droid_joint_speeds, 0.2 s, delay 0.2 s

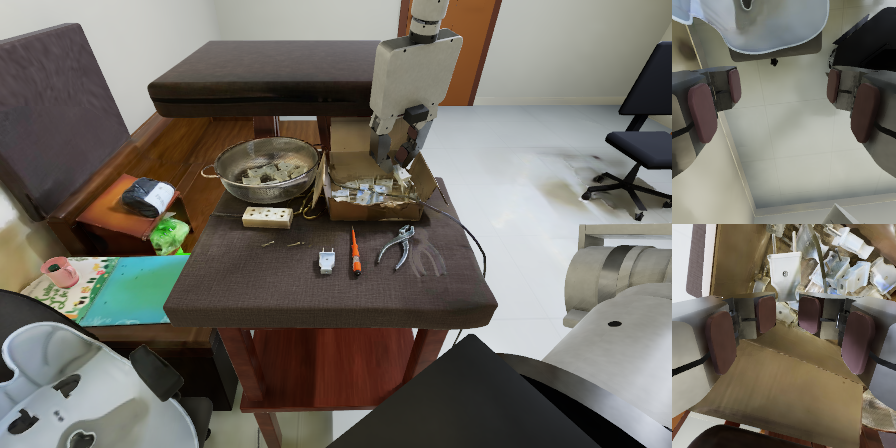R joints 54 61 122 77 130 -74 30, 522 -529 93, 19 -9 -98, 17 98 -6, 23. L joints -151 -73 113 -106 -71 149 -24, 443 441 -26, -6 -1 -100, -65 -76 5, 102. Torso joints 215. Base. Head -35 40. Camera 48 -35 475, 63 -43 -65, -57 -82 0

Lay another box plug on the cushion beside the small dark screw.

[0.03, 0.03, 0.03, -0.08, 0.04, -0.15, -0.03, 0.77, 0.00, 0.00, 0.00, 0.00, 0.00, 0.00, 0.00, 0.00, 0.000, 0.000, 0.000, 0.00, 0.00, 0.00]
